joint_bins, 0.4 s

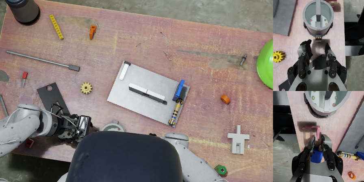R joints -86 -57 42 -117 -74 -35 69, 177 -44 50, 0 36 -93, 100 0 0, 18. L joints 88 -34 -49 -100 88 -43 4, 197 171 48, -1 -70 -71, -100 1 1, 42. Camera 181 -15 1303, 15 2 -99, 15 -99 0

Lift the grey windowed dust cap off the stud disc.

132 121 126 126 133 130 136 60 128 128 128 128 128 128 128 89
